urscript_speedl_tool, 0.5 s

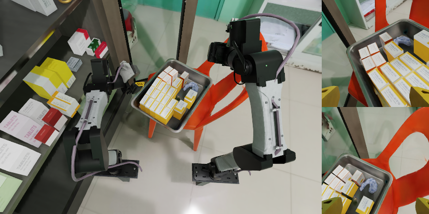R 234 469 466, 9 61 78, 99 1 -12, 69. L -83 662 500, 78 36 52, 46 23 -86, 62. Camera 895, 2 88 47, 100 -2 0

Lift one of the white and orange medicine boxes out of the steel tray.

speedl(in_tool([-0.112, -0.155, 0.229, -0.31, -0.43, 0.33]), a=5) # right
rq_move(92) # right
speedl(in_tool([0.004, 0.039, 0.011, -0.12, 0.22, 0.27]), a=5) # left
rq_move(91) # left
